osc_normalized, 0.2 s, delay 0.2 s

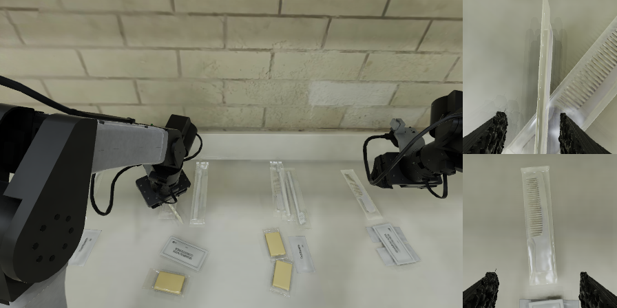R 384 -341 108, 44 2 -90, 1 -100 -2, 60. L 402 176 24, 29 25 -92, 59 -81 -3, 39. Camera 3 33 548, 73 -4 -69, -3 -100 3

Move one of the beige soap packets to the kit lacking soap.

[-0.076, 0.125, 0.003, -0.001, 0.003, -0.024, -0.28, 0.000, 0.000, 0.000, 0.000, 0.000, 0.000, 0.15]
